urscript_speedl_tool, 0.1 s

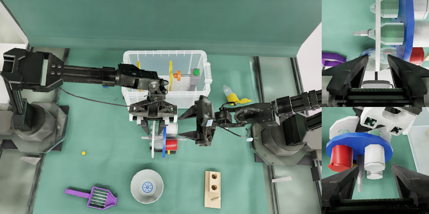R 81 799 275, -82 57 4, 4 -2 100, 53. L -15 791 259, -1 91 -41, 100 0 -3, 29. Camera 924, 1 92 40, 100 -1 0

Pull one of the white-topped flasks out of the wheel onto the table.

speedl(in_tool([0.000, -0.002, 0.064, 0.00, 0.00, 0.00]), a=5) # right
rq_move(78) # right
speedl(in_tool([-0.008, -0.001, 0.012, 0.00, 0.00, 0.00]), a=5) # left
rq_move(154) # left
